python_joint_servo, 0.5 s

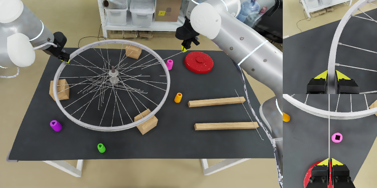R joints -4 -75 49 48 -85 -8 -81, 841 -251 140, -1 3 -100, 89 46 0, 4. L joints 3 -45 15 73 31 50 22, 797 388 84, 32 -13 -94, -39 -92 0, 14. Camera 150 15 722, 56 -4 -83, -1 -100 4
right.servo_j([-0.077, -1.317, 0.860, 0.831, -1.487, -0.148, -1.408])
right.gripper.move(0.004)
left.servo_j([0.057, -0.779, 0.265, 1.273, 0.540, 0.865, 0.388])
left.gripper.move(0.014)

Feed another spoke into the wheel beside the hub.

right.servo_j([-0.073, -1.322, 0.857, 0.827, -1.489, -0.145, -1.408])
right.gripper.move(0.000)
left.gripper.move(0.000)
